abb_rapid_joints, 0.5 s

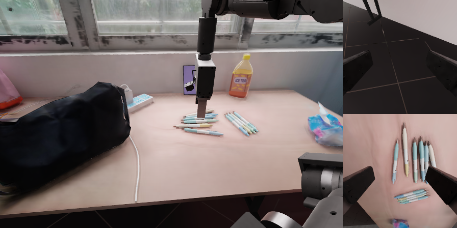R joints 54 85 72 53 6 92 -68, 474 -401 99, -1 0 -100, 77 -63 0, 86. L joints -78 -91 104 -101 19 44 -21, 566 403 -370, 74 1 -67, 1 -100 0, 86. Torso joints 308. Base. Head -35 32. Camera 129 -43 370, 70 -48 -52, -57 -82 0
T_ROB_R: MoveAbsJ [54.2,85.0,71.9,52.8,6.2,91.9,-68.0], vmax, fine, tool0;
T_ROB_R: g_MoveTo 86.0;
T_ROB_L: MoveAbsJ [-78.0,-91.0,104.3,-101.0,19.2,43.9,-21.1], vmax, fine, tool0;
T_ROB_L: g_MoveTo 86.0;
Set_torso [308.1];
Set_base [0.0,0.0,0.0];
Set_head [-34.8,32.0];

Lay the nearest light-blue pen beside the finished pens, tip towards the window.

T_ROB_R: MoveAbsJ [55.6,85.8,71.6,60.4,6.5,86.2,-65.4], vmax, fine, tool0;
T_ROB_R: g_MoveTo 20.4;
Set_head [-34.7,32.0];
